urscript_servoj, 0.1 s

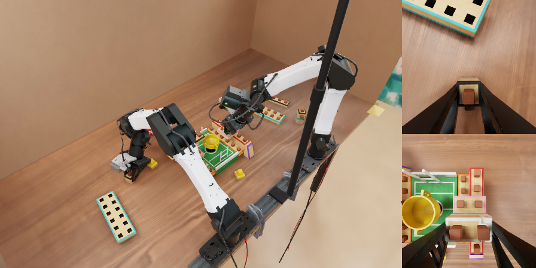R joints 39 92 57 -37 16 37, 291 -71 102, 41 -1 -91, -1 -100 1, 63. L joints 0 139 106 -65 -30 -108, 424 339 18, -14 49 -86, 96 29 1, 31. Camera -251 601 912, 52 -48 -70, -68 -73 0
servoj([0.6880, 1.6028, 0.9994, -0.6431, 0.2766, 0.6405]) # right
rq_move(86) # right
servoj([-0.0043, 2.4338, 1.8501, -1.1409, -0.5270, -1.8936]) # left
rq_move(172) # left

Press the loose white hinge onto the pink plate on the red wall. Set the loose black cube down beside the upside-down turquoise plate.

servoj([0.6776, 1.6220, 0.9423, -0.6789, 0.2293, 0.6410]) # right
rq_move(121) # right
servoj([-0.0043, 2.4346, 1.8495, -1.1452, -0.5171, -1.8935]) # left
rq_move(206) # left
